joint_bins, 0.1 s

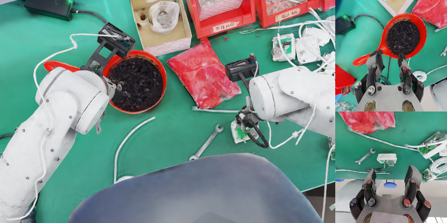R joints -50 -24 32 -123 -24 53 82, 273 -259 96, -1 0 -100, 1 -100 0, 83. L joints 44 -71 -41 -101 56 2 -86, 445 43 164, 35 -21 -91, -75 -65 -14, 39. Camera 176 -13 1042, 18 -5 -98, -29 -96 0

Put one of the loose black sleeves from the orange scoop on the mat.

129 130 130 128 129 127 128 178 118 128 138 135 119 130 131 67
